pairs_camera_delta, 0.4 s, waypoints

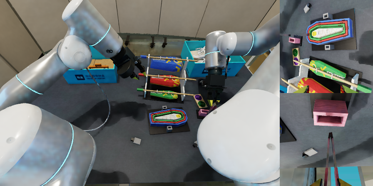R 399 63 694, -6 100 3, 100 6 -2, 20. L 8 -88 648, 57 49 66, -82 36 44, 40. Camera 736, 0 -61 -79

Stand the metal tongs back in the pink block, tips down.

R: position x=+1 y=+1 z=+4 rotation rx=+0.2 ry=+0.2 rz=+0.0 grip=-11 | L: rotation rx=-0.1 ry=-0.1 rz=+0.1 grip=+1
